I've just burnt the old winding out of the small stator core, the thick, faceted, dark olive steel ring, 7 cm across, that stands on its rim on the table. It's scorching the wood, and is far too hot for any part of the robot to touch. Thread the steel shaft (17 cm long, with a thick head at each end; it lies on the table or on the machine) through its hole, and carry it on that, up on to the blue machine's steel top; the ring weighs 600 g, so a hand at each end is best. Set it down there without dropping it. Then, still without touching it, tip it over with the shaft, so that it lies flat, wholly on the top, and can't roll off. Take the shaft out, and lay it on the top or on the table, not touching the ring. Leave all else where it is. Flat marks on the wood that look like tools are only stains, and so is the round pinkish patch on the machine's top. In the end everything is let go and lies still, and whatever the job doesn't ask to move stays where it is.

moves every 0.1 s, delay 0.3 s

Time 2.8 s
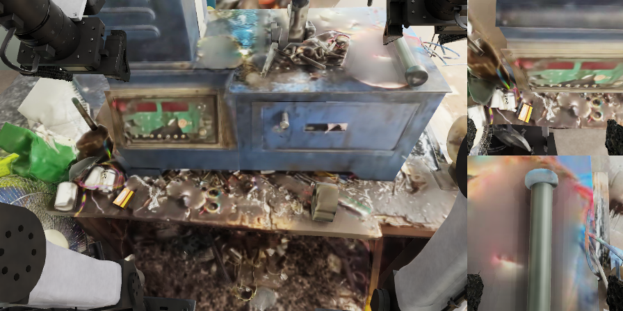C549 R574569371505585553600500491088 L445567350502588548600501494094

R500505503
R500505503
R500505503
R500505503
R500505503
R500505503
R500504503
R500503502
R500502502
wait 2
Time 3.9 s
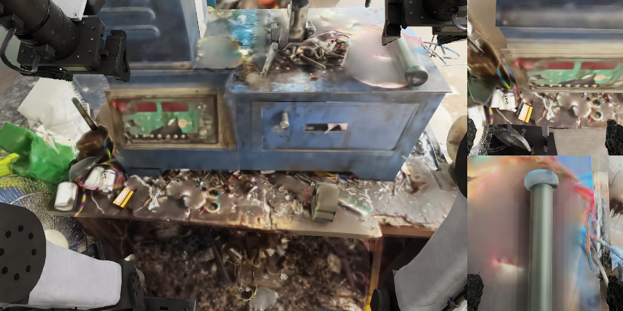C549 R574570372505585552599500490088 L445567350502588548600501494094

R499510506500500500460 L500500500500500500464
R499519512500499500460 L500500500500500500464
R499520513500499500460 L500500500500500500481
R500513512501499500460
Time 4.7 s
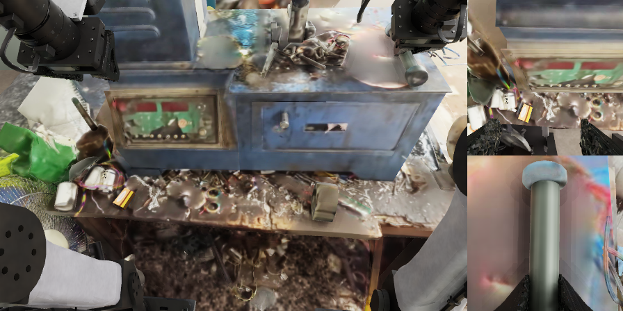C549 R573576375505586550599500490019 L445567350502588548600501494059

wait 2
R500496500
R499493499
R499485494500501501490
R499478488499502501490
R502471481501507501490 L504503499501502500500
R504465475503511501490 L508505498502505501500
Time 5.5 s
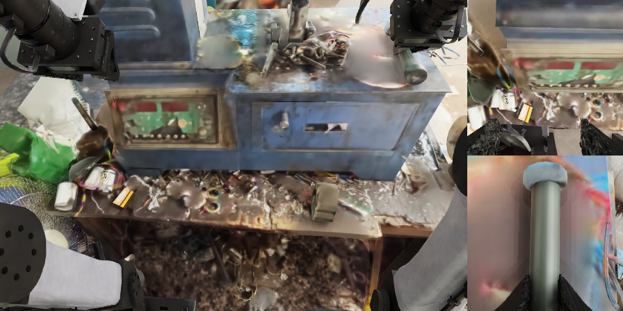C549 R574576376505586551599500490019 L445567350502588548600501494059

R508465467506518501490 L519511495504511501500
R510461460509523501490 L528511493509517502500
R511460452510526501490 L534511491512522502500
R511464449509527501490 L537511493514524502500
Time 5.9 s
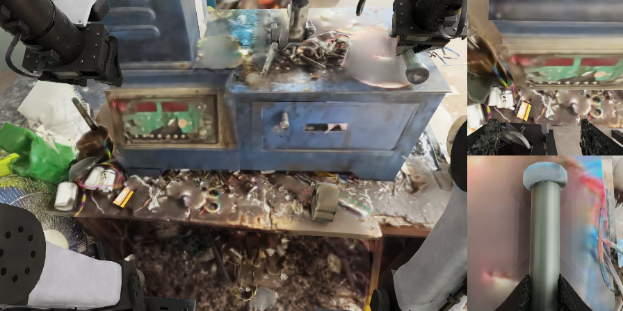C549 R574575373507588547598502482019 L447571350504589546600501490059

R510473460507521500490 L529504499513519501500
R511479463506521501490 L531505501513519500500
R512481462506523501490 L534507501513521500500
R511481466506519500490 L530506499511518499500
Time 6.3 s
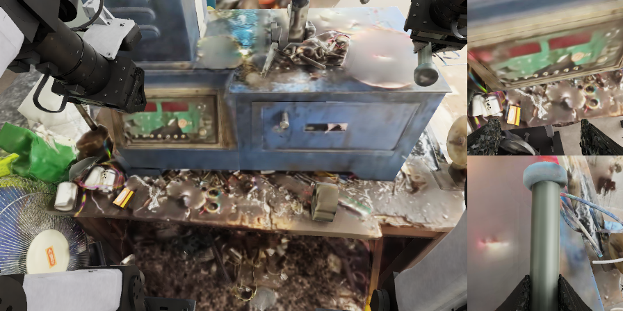C549 R576567361517585550592505461019 L457579344511587549595505470059

R513482464508521500490 L531505498512519499500
R514486463509522500490 L534506499513521499500
R513488469508519499490 L530505498512518499500
R515496471510521499490 L533505498512520499500
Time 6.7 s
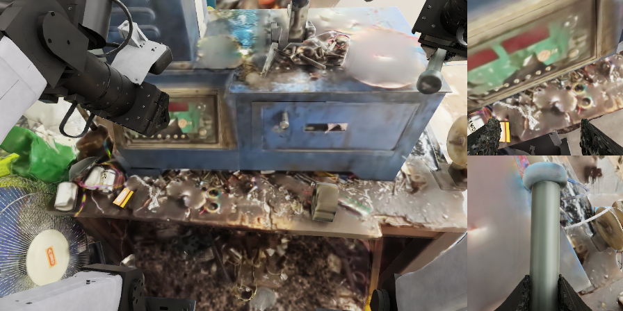C549 R578567354523585548584508446019 L465584343518584552589509455059

R517505471511522499490 L534505498513521498500
R516505476510519499490 L530504498511518498500
R518504480512520498490 L531504498511518498500
R519504485514521497490 L532503499512519498500
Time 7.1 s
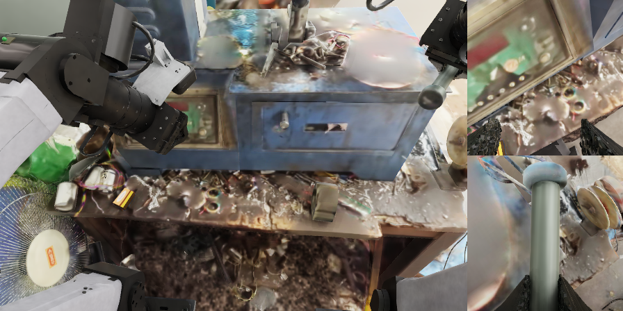C549 R579571346528585544574510434019 L472589341525581553580514441059

R518507484513520497490 L532504497511518498500
R518510485513521497490 L532505496511519498500
R519512490514522497490 L534504497512519497500
R519512493514521496490 L532504497512519497500
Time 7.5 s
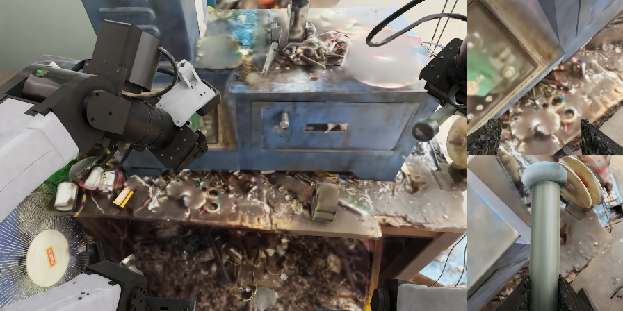C549 R582581338533586539561512422019 L481595339533579552568519429059

R519515497514521496490 L532503497511519497500
R520515501514521496490 L533501498512519496500
R519518503514522496490 L535502496511519496500
R519519504514522495490 L535505495511520497500
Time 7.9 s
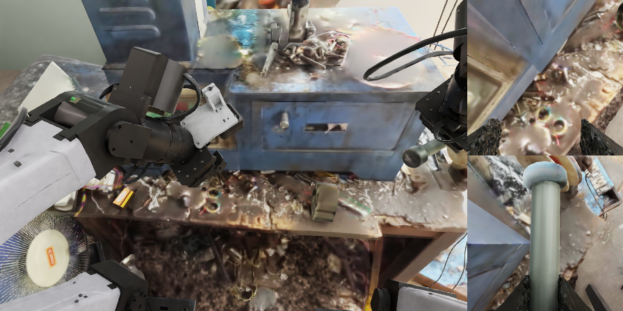C549 R584594333539586534545515412019 L490602336541577549552525418059

R519521505514522495490 L535506496510520497500
R519523507513521495490 L534507496510520497500
R516510508512516495490 L527502498508515496500
R516512509511515495490 L528501497508515496500
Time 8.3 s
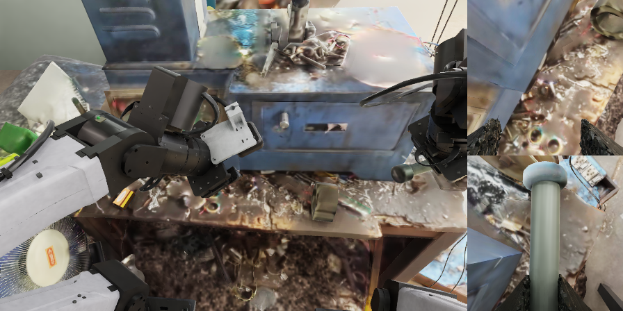C549 R587605332543585530530518406019 L497605334548574547538530413059

R515515509510515495490 L530502497508516496500
R515525507509516496490 L534507494508519497500
R513530505506513496490 L536511492509521498500
R512526506507510495490 L537509492509521497500
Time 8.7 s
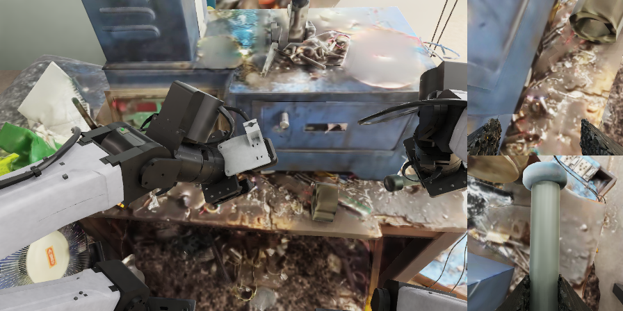C549 R589617332548584527514523404019 L505610333555572543523536410059

R512519508507508495490 L535506493509520496500
R511506510507506494490 L527499496508515495500
R511501509506504494490 L524498496507513495500
R510499507505503494490 L523498496506513495500
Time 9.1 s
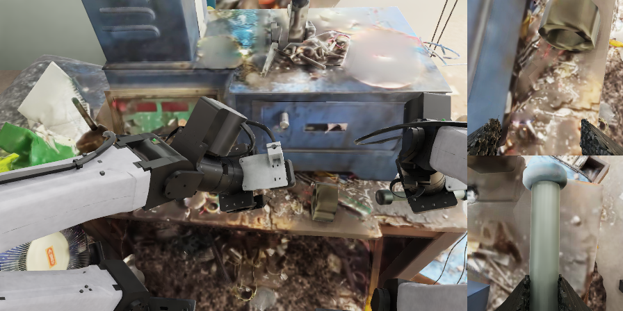C549 R590631331548585521504522402019 L513617330559572535505540409059

R509502503503502494490 L523502494505513496500
R508502501502502495490 L520502494504512497500
R508500502502502495490 L518500494504511496500
R508497503502502495490 L516498495504509496500
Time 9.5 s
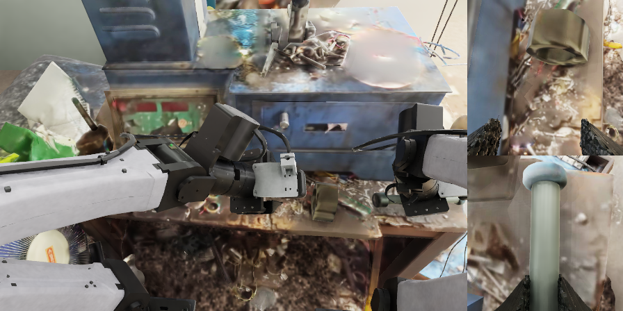C549 R590635332549584522503524403019 L518618330563571533497544410059

R507496502501502495490 L515498495503509496500
R507496500500501495490 L515499494503509496500
R507497498500501495490 L515500495502509497500
R507496498500501495490 L513499495502507497500
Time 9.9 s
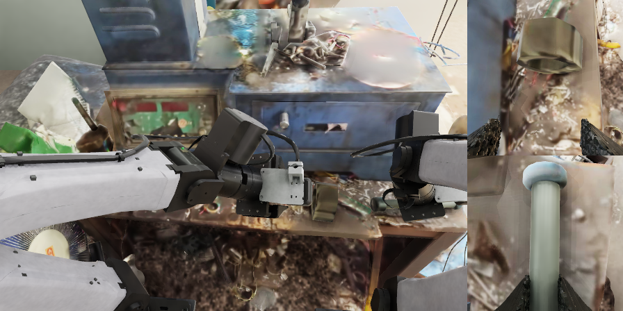C549 R590638332549585522502524403019 L521620329565570530491547412059

R506496498499501496490 L511497495501506496500
R506496498499501496490 L510494496501505496500
R505495498499501497490 L508494497501504496500
R505495498499501497490 L507495497501504496500
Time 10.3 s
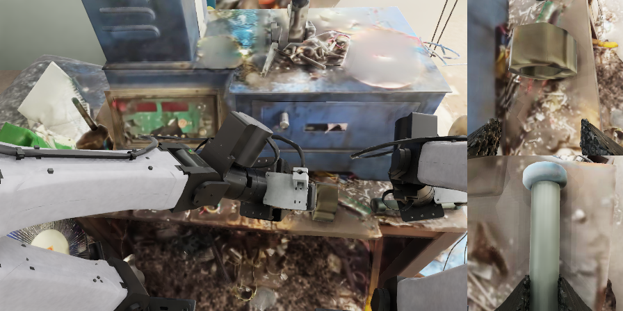C549 R590638332550584522502524403019 L523622328566570528486548413059

R505495498499501497490 L508495497501504496500
R505495498499501497490 L507495496500504496500
R505495498499501497490 L507496496500504497500
R505495498499501497490 L506496496500503497500
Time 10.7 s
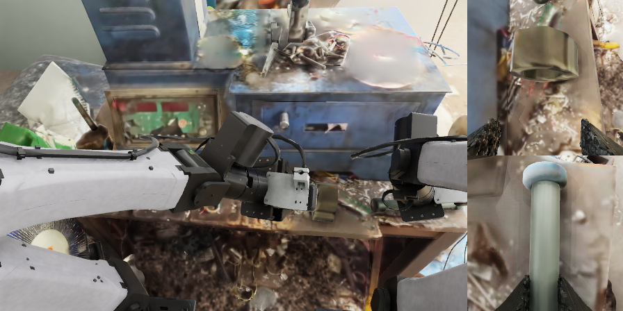C549 R590638332550584522502524403019 L524621329566569529486549414059

R505495498499501497490 L506496496500503497500
R504495498499501497490 L506496496500503497500
R504496498 L506496496500503497500
R503497499 L506497496500503497500
R502497499 L506497496500503497500
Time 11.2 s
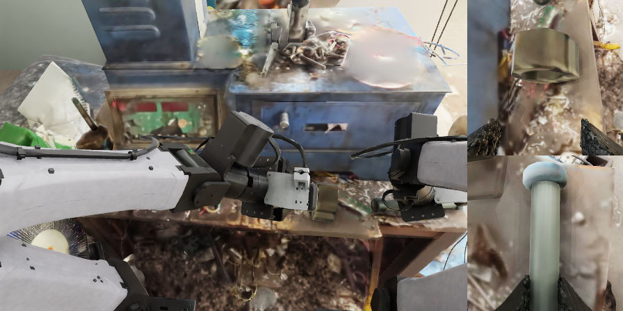C549 R591638332551583522502524403019 L524621329567569528486549414059

R501497499 L505497497500503497500
R501497499 L505497497500503498500
R501497499 L504498497499503498500
R501497499 L504498497499502498500
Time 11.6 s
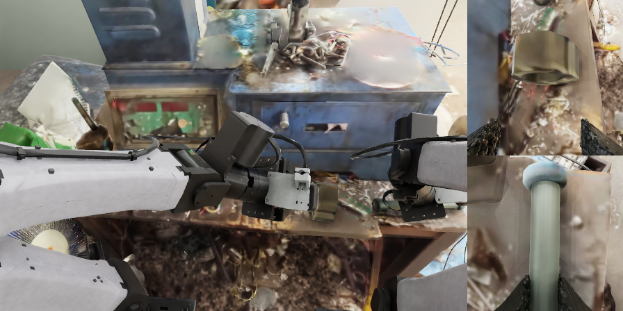C549 R591638331552583521502524403019 L524621328567569528486549414059

R501497499 L504498497499502498500
R501497500 L504498498
R501497500 L504498498500502498500
R501497501 L504498498500502498500
R501497502 L504498498500502498500
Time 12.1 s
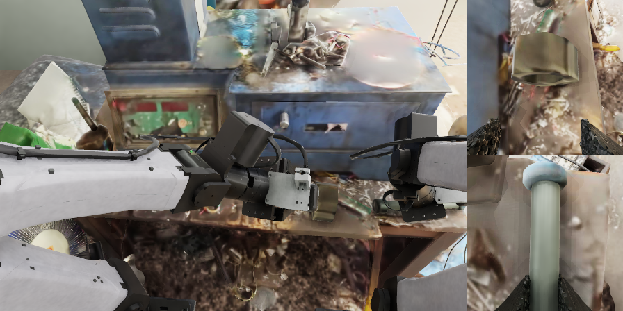C549 R591638331552583521502523403019 L524621328567568528485549414059

R501497502 L504498498
R501497502 L504498498
R501497502 L503499498
R501497502 L502499498
R501497502 L501500498
R500497502
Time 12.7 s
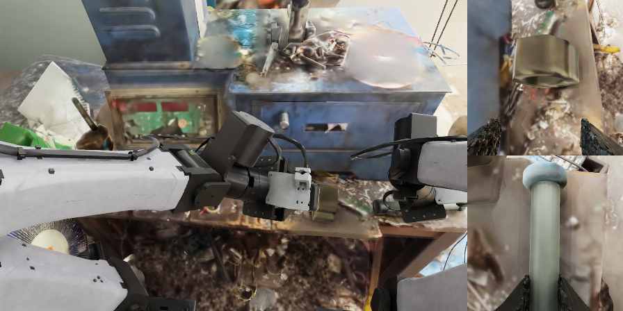C549 R591638331552583520502523403019 L525621328568568528485550414059

R500497502
R501496502501500500524
R502495502501500501524
R506494503500498507520
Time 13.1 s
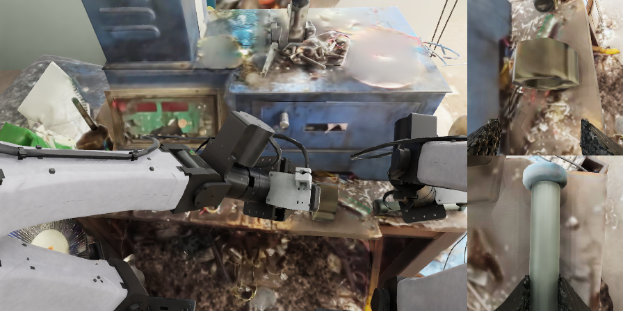C549 R591638331552583520502523403019 L525620328569567527485550414059

R508498501498497514500
R509503498496494522500
R504509497495491529500
R499514497493488532500
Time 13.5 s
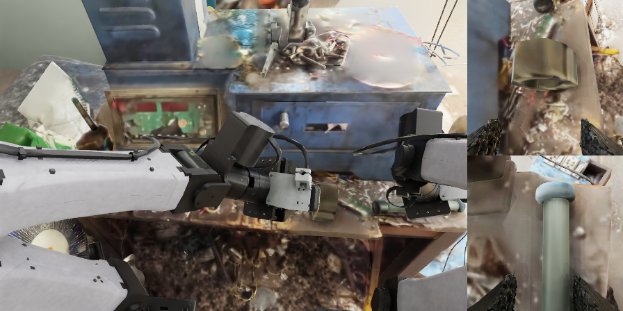C549 R594635332553582521500525403042 L525621328569567527485550414059

R493518498493487533500
R486518499494487529500
R483517498494489526500
R482516498493490525500
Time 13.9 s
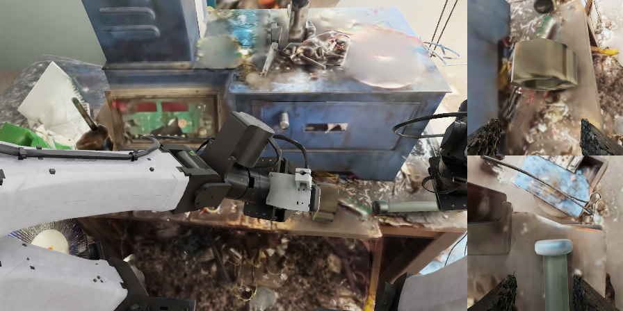C549 R605633332536591518495522402042 L525621328569567527485549414059

R485516497492492524500
R485515497493493522500
R484514495493494521500
R487513495493496520500
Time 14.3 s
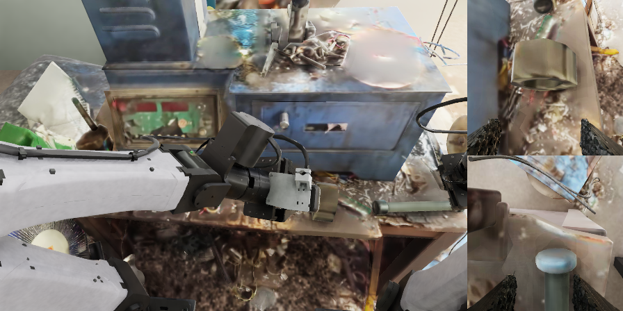C549 R606634333522596515498516401042 L525621328569567527485549414059

R488511496495497516500
R490511496498499513500
R492510499500500509500
R493509501501500508500
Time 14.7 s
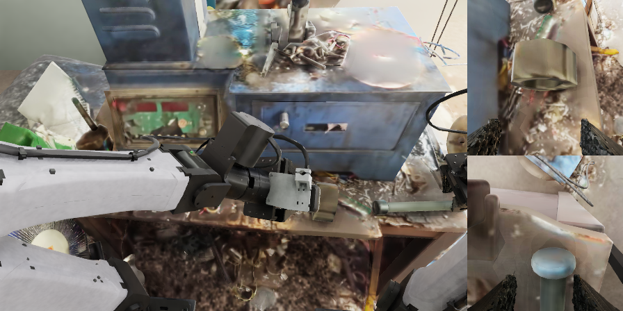C549 R605635332509599508502508400042 L525621328569567527485549414059

R493509501501501508500
R493509501501501508500
R493509501501501508500
R493509501501501507500
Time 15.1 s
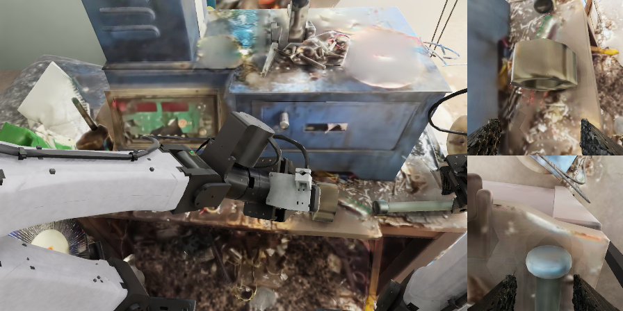C549 R605636331506600507503506400042 L525621328569567527485549414059

R493509501501501507500
R493509501501501507500
R493509501501501507500
R493508501501501507500
R493507501501501507500
R493504502501500505500
R494503503501500504500
R494502503501500504500
R494503503501500504500
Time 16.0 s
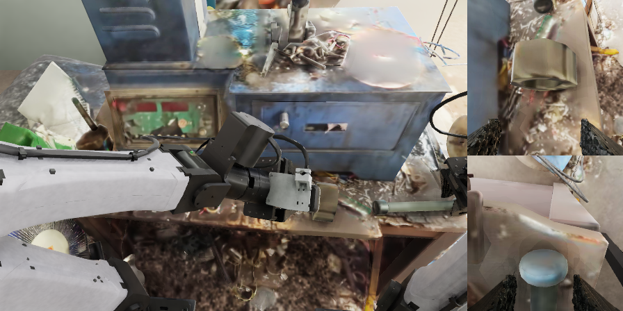C549 R605637331504600506502506400042 L525621328569567527485549414059

R494503502501500504500
R494502502501500504500
R494502502501500504500
R494502502501500504500
R494502502501500504500
R494502502501500504500
R494502501501500504500
R495502500
R496502500
R496501500
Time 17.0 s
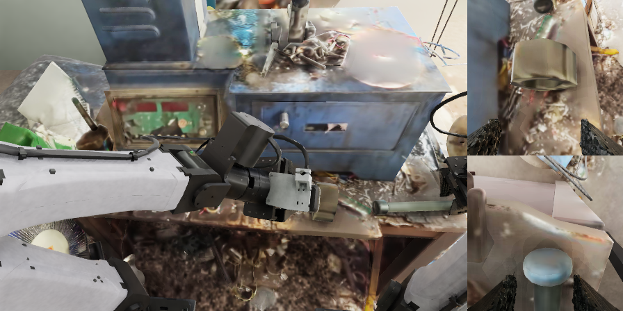C549 R605637331503600507502507400042 L525621328569567527485549414059

R497501499
R497501499
R497501499
R496504499
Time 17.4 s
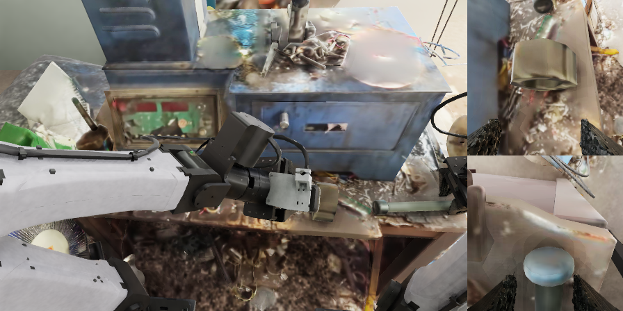C549 R604638331501600507501507400042 L525621328569567527485549414059

R495506498
R494507498
R495506498
R495506498
R495506498
R495506498
R495506498
R495506498
R496505498
R498502499
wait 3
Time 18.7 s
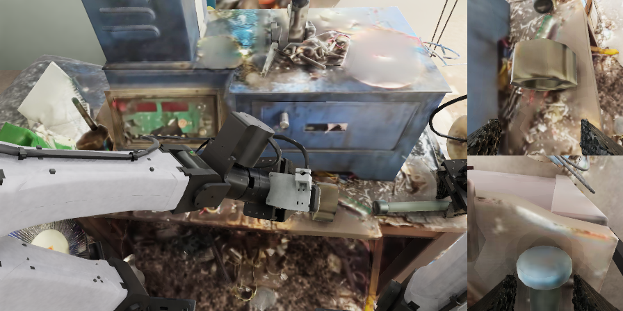C549 R603639331500600507501507400042 L525621328569567527485549414059

R499500499499501500460
R499500499499501500460
R499500499499501500480
R499500499499501500482
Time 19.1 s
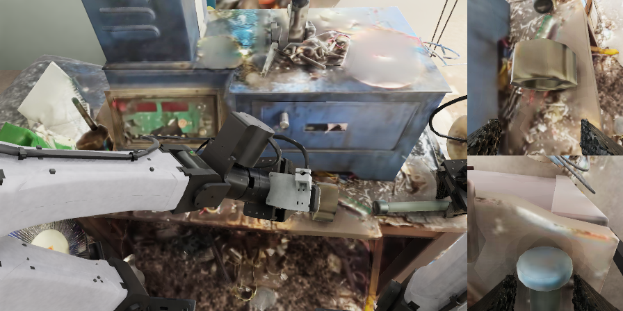C549 R603639331500600507501507400031 L525621328569567527485549414059

R499500499499501500482
R499500499499501500482
hold
hold
hold
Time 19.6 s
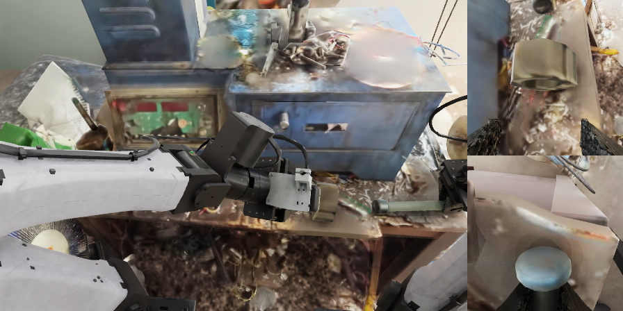C549 R603639331500600507500507400019 L525621328569567527485549414059

hold
R499497500
R499494499
R498487499502500500490
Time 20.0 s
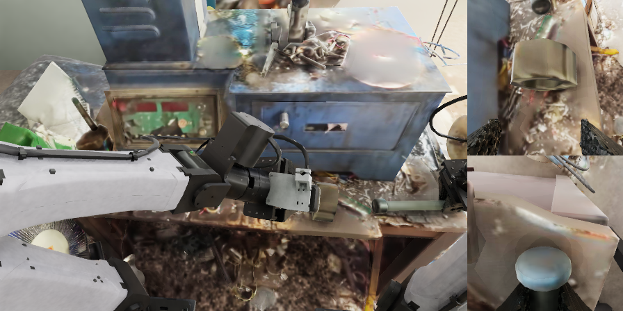C549 R603639331500600507500507400019 L525621328569567527485549414059

R496481498504501500490
R493478496509504499490
R490474493514506498490
R487476493520508498490
R490480499525509497490
R494485503528510496490
R495487507530509495490
R495486512529508494490 L501497499
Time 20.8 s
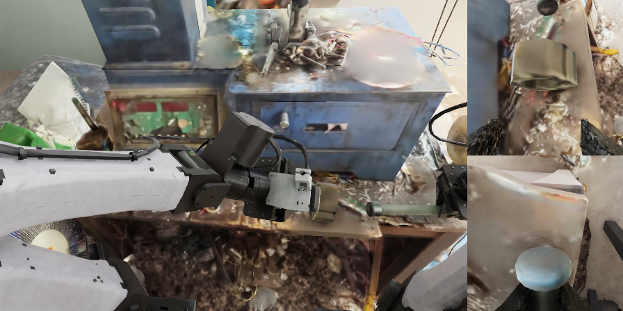C549 R597636325501599516494516401019 L525621328569567527485549414059

R496484517527506493490 L502495497
R501482521523504494490 L502495497
R503482522519502494490 L501494498
R503482522516501495490 L500492500
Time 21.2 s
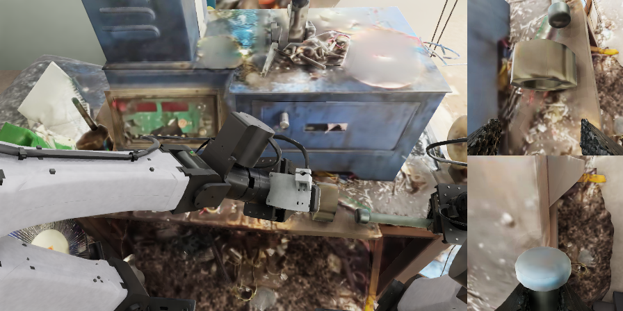C549 R590638320504595532485532406019 L526621327569567526484549415059

R501483521515500495490 L500492500
R499483521514500495490 L500492500
R501483520513500496490 L500492501
R501483520512500496490 L499493502499497501500
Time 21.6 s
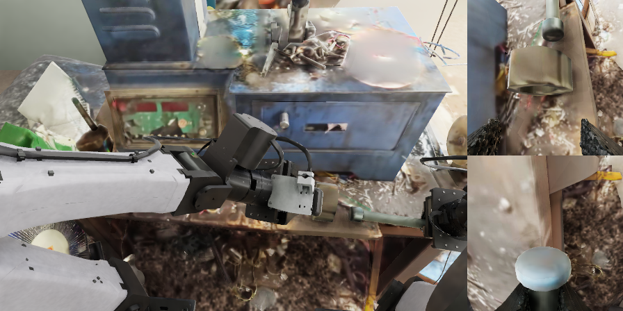C549 R588638321506592538483538409019 L526620326570567525483550415059

R502483519512500495490 L499493504500496501500
R503483519511500495490 L499492505500496500500
R507483517511500495490 L500491505500496500500
R510482517510500495490 L499491505500496500500
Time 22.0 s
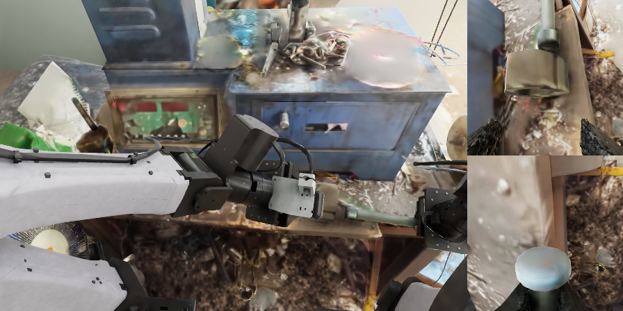C549 R585639322505592540483540410019 L526620325570567524482549415059

R511483516510500494490 L499492505500496500500
R511483516510500494490 L500492506500496500500
R511483516510500494490 L500492506500496500500
R511483516510500494490 L500492506500496500500
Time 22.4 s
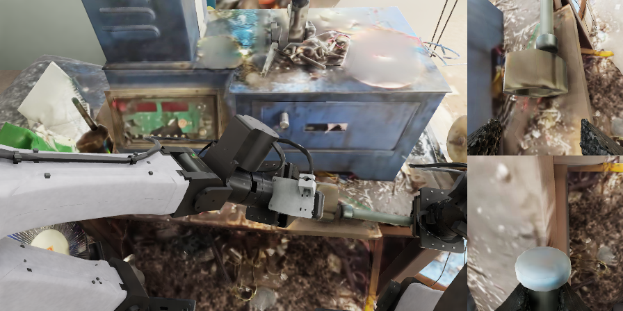C549 R584639322505591540482540410019 L526620325570567524482549415059

R511483516510500494490 L500492506500496500500
R510484515509500495490 L500492506500496500500
R507488512507500497490 L500492505500497500500
R504492509505499498490 L500494504
R503493507504499499490 L499497502
R502494506504499499490 L499499501
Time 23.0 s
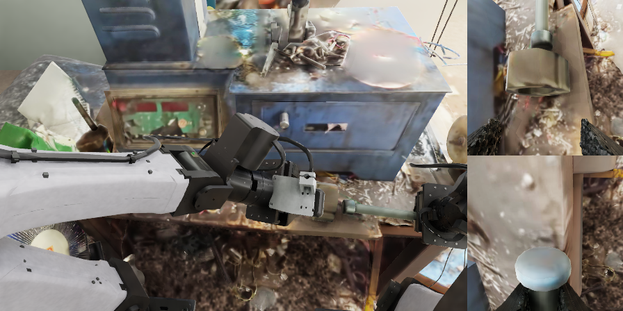C549 R586636324509589545484546412019 L526619325569568525483549414059

R502494506504499500490 L499499501
R502494506504499500490 L499498501
R502494506503499500490 L500498501
R501494506503499500490 L500498501
